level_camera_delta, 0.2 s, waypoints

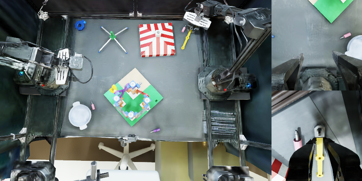R 340 923 547, 0 100 1, 90 0 -44, 11. L -273 723 216, 35 94 0, -3 0 -100, 56. Camera 935, 0 98 18, 100 0 0

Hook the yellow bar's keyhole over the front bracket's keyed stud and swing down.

R500500500500500500489 L500500500500500500501
